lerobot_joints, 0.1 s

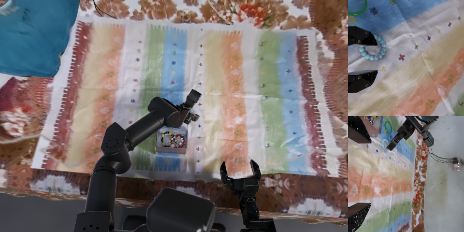R joints 45 -11 -6 -148 -10 25 3, 372 -227 198, 94 14 -30, 16 -99 3, 82. L joints -71 8 -80 -52 84 47 20, 612 -32 67, 44 -26 -86, -51 -86 0, 19. Camera 54 33 1357, 38 1 -92, 8 -100 2
{"right_j1.pos": 44.8, "right_j2.pos": -10.6, "right_j3.pos": -6.2, "right_j4.pos": -147.8, "right_j5.pos": -9.8, "right_j6.pos": 24.8, "right_j7.pos": 3.4, "right_grip.pos": 100, "left_j1.pos": -71.2, "left_j2.pos": 8.0, "left_j3.pos": -79.8, "left_j4.pos": -52.5, "left_j5.pos": 84.5, "left_j6.pos": 47.2, "left_j7.pos": 20.1, "left_grip.pos": 23}

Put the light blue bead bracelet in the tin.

{"right_j1.pos": 44.8, "right_j2.pos": -10.6, "right_j3.pos": -6.2, "right_j4.pos": -147.8, "right_j5.pos": -9.8, "right_j6.pos": 24.8, "right_j7.pos": 3.4, "right_grip.pos": 100, "left_j1.pos": -70.2, "left_j2.pos": 7.6, "left_j3.pos": -80.2, "left_j4.pos": -51.6, "left_j5.pos": 83.9, "left_j6.pos": 45.8, "left_j7.pos": 19.9, "left_grip.pos": 25}
